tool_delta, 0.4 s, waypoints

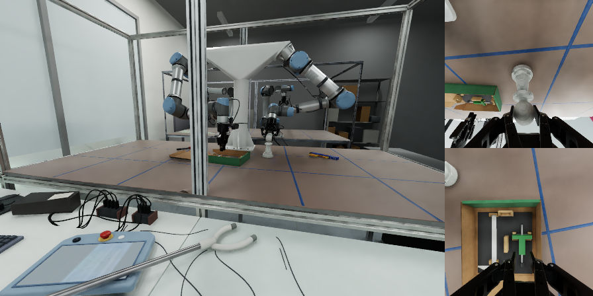R 3 252 1219, -1 100 -1, -41 -1 -91, 34. L 336 207 1361, -23 74 -64, 94 1 -34, 49. Camera 341, 0 20 98, 100 0 0

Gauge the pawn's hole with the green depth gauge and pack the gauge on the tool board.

R500500500500500500499 L501500503500500500460
